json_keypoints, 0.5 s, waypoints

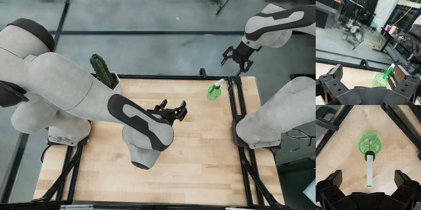R 286 -345 220, -29 33 -90, -73 -68 -1, 85. L 67 -53 265, 88 -40 -25, -27 -86 43, 85. Camera -309 16 1024, 43 1 -90, 2 -100 0
{"right": {"points": [320.4, -384.6, 327.8, 323.9, -309.5, 220.6, 247.3, -381.2, 219.2]}, "left": {"points": [-39.3, -5.1, 294.5, 52.8, -98.0, 287.8, 80.8, -7.6, 242.3]}}

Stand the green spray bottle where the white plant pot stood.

{"right": {"points": [317.8, -383.1, 332.3, 320.8, -309.3, 224.1, 244.3, -381.2, 223.9]}, "left": {"points": [-38.3, -4.1, 294.5, 53.0, -97.7, 287.3, 81.7, -7.4, 242.1]}}
